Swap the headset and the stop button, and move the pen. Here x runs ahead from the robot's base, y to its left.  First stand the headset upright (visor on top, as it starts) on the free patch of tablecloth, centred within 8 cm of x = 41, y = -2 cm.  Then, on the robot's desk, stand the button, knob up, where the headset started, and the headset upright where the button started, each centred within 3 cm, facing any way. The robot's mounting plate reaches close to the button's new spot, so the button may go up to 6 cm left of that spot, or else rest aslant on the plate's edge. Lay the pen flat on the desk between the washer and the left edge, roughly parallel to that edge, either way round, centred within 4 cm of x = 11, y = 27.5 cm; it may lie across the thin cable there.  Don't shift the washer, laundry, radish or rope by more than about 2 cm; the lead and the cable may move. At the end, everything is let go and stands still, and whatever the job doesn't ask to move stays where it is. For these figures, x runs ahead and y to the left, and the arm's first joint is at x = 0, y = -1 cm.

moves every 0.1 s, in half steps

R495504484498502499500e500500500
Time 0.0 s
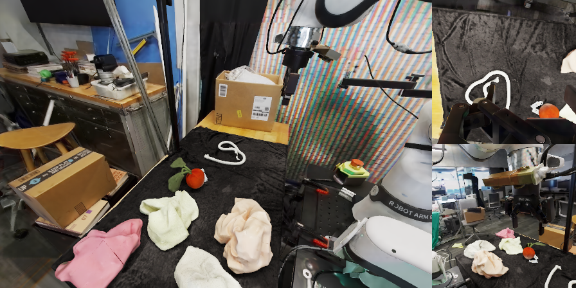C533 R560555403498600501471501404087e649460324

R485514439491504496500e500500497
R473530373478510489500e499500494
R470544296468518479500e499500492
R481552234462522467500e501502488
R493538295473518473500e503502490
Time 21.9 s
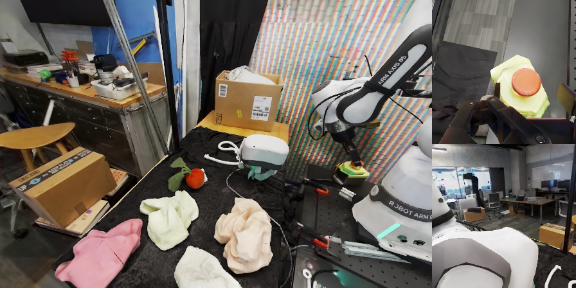C533 R645608389560577479469499405074e630457342

R515520496
R515520496
R515520496
R512518497
R508512499
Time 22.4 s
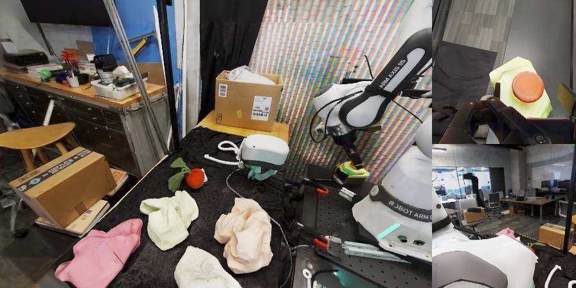C533 R647611388560577479469499405074e629458345

R506508499
R504506501
R503504502
R503504502
R503502502
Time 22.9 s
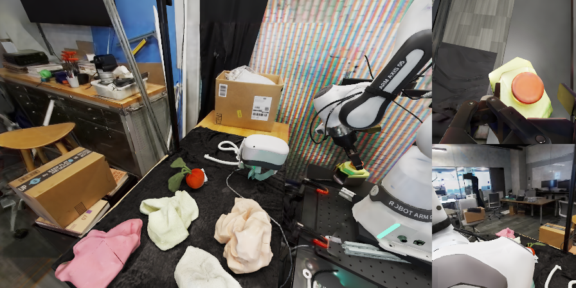C533 R647612388560577479468500405074e628458346

R503502502
R502500504
R501500506
R501498506
R501498506
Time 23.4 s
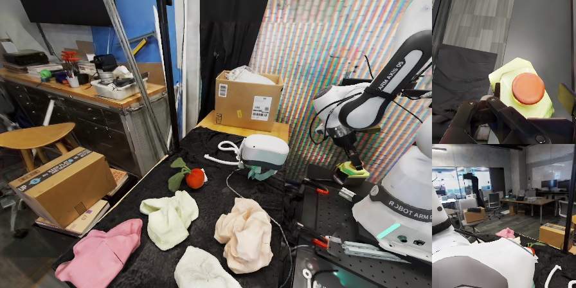C533 R648612388561577479467500406074e628458347

hold
hold
hold
hold
R501500498498500499460
R501500498498500499460
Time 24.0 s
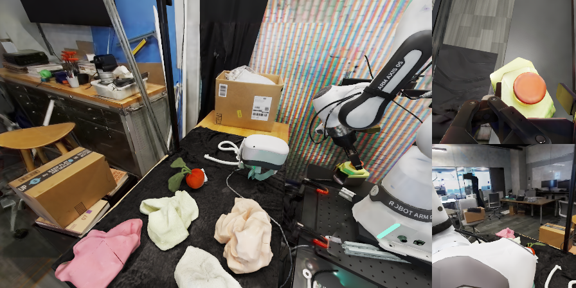C533 R648612389561577479467501406067e628458347

R501500498498500499460
R500500500498500499460
R500498500500500500460
R500498500500500500460
R498498499500500500460
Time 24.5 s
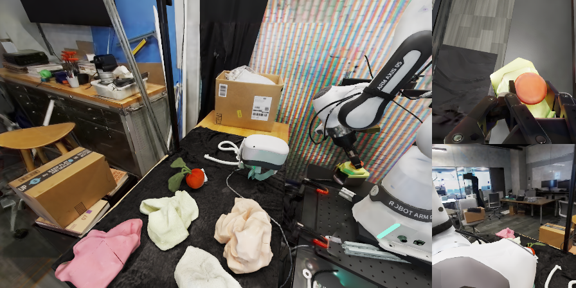C533 R648613389561576479467500406041e628458348

R498498499500500500460
R498498499500500500460
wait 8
R493472500
R486444502
R458420503500492500490
R428404509500486503490
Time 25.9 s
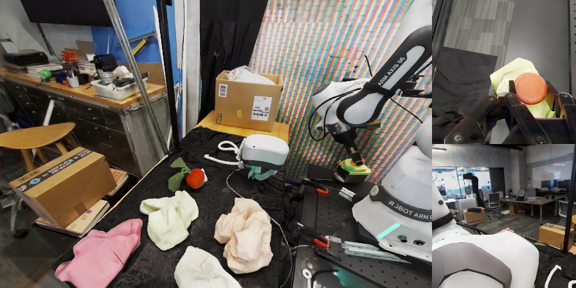C533 R646607389562576479467500406041e630457343

R407416508500478503490
R398432506500476503490
R399450502499474502490
R428468499497482500490
R430472498497480500490
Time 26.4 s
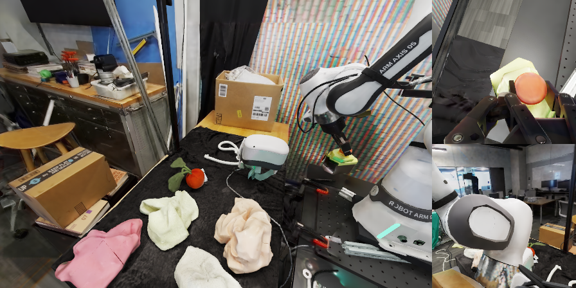C533 R630598391563577488480502402041e633457332

R425472497497478500490
R411468496497474500490
R428472496497480500490
R426472485497476500490
R426474472496472499490
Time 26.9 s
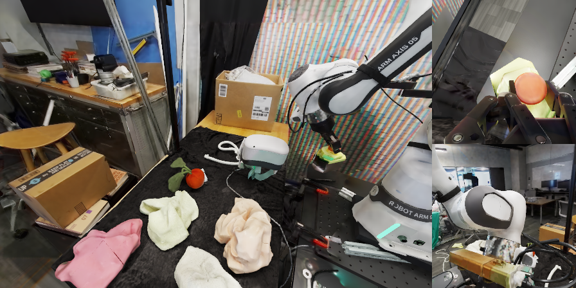C533 R616594390564577498495501400041e632457331

R422474467496470499490
R419474452497464500490
R421476442497460500490
R436480445497464500490
R444484434497464500490
